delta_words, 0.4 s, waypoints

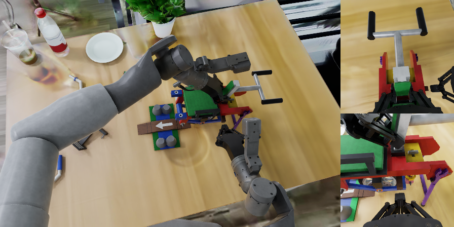R 169 770 317, -18 43 89, 98 12 14, 0. L 166 701 395, 63 77 10, 15 1 -99, 20. Camera 878, 0 90 43, 100 0 0

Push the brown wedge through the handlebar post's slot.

R up 1 away 6 tipaway 0 L right 0 close 20
